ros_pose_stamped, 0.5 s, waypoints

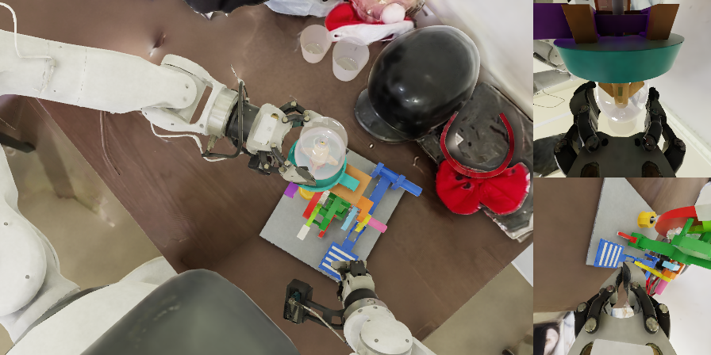R 333 -73 116, 33 49 -81, 64 51 57, 0. L 408 74 334, 36 -93 2, 93 36 0, 78. Camera 203 -3 1264, 13 12 -98, 69 -72 0
right_pose: {position: {x: 0.3330, y: -0.0729, z: 0.1164}, orientation: {x: 0.389, y: 0.868, z: 0.305, w: 0.055}}
right_gripper: {position: 0.0000}
left_pose: {position: {x: 0.4077, y: 0.0744, z: 0.3339}, orientation: {x: 0.397, y: 0.576, z: -0.404, w: 0.589}}
left_gripper: {position: 0.0784}

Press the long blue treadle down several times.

right_pose: {position: {x: 0.3327, y: -0.0727, z: 0.1166}, orientation: {x: 0.389, y: 0.867, z: 0.305, w: 0.055}}
left_pose: {position: {x: 0.4074, y: 0.0736, z: 0.3193}, orientation: {x: 0.398, y: 0.577, z: -0.404, w: 0.588}}
left_gripper: {position: 0.0752}
